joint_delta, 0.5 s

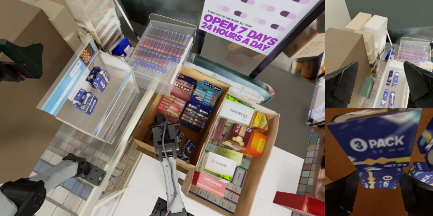R joints 35 172 96 -16 -1 35, 284 -6 16, -4 0 -100, -1 -100 0, 73. L joints 17 71 125 -59 -3 0, 256 315 875, 94 33 -8, 34 -94 0, 87. Camera 159 -87 1228, 27 13 -95, 43 -90 0

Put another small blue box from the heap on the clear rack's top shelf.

R500500500498499500488
